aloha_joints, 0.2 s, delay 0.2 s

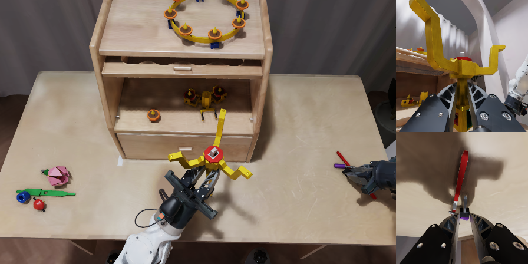R joints -6 -37 -76 -39 -72 17 -50, 461 -499 21, 44 34 -83, -61 79 0, 19. L joints 104 -95 -71 -90 -7 -39 -33, 392 -84 232, 61 -61 50, -70 -71 0, 18. Camera 94 -45 861, 52 -1 -85, -1 -100 0
[1.808, -1.659, -1.242, -1.571, -0.121, -0.673, -0.570, 0.20, -0.105, -0.652, -1.318, -0.685, -1.257, 0.304, -0.875, 0.22]

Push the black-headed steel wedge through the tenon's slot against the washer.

[1.808, -1.659, -1.242, -1.571, -0.121, -0.673, -0.570, 0.00, 0.424, -0.581, -1.538, -1.120, -1.448, 0.166, -0.700, 0.00]
